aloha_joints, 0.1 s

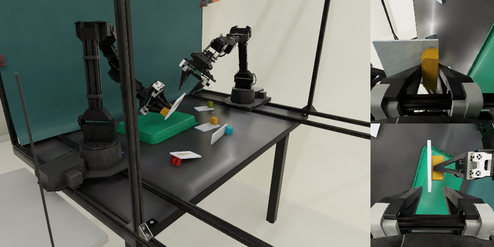R joints 16 26 -23 -32 70 -4, -48 88 222, 40 43 -81, 78 31 55, 36. L joints 34 5 38 -59 75 -128, 12 139 138, -78 -33 -54, 55 5 -83, 22. Camera -745 899 493, 61 -71 -36, -76 -65 0
[0.591, 0.093, 0.657, -1.024, 1.316, -2.241, 0.36, 0.272, 0.446, -0.399, -0.559, 1.226, -0.066, 0.60]

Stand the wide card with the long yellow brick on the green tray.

[0.591, 0.093, 0.657, -1.024, 1.316, -2.241, 0.00, 0.247, 0.507, -0.412, -0.557, 1.190, -0.080, 0.59]
